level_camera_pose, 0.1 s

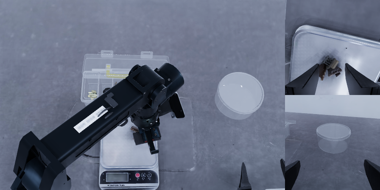R 308 781 225, -7 22 97, 100 -4 8, 88. L 31 826 327, 0 100 0, 25 0 -97, 34. Camera 892, 4 89 46, 100 -4 0
R577695306493522597600496508088 L508706332500600500525500403034

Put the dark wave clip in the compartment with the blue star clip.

L508707332501600502526501403035
